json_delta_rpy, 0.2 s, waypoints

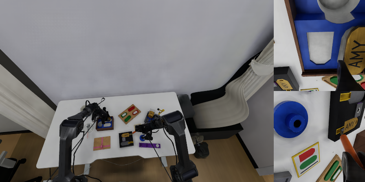R 322 -80 88, 15 65 -75, -6 76 65, 12. L 453 157 70, 2 -31 -95, 100 1 2, 30. Camera -44 -66 1058, 61 -4 -79, -9 -100 -2

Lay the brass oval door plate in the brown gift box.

{"right": {"position": {"x": -0.2, "y": 0.0, "z": 0.0}, "rotation": {"roll": 0.0, "pitch": -0.1, "yaw": 0.0}, "grip": 0.00}, "left": {"position": {"x": -4.7, "y": -0.3, "z": -8.2}, "rotation": {"roll": 0.9, "pitch": 1.0, "yaw": -0.5}, "grip": 0.45}}
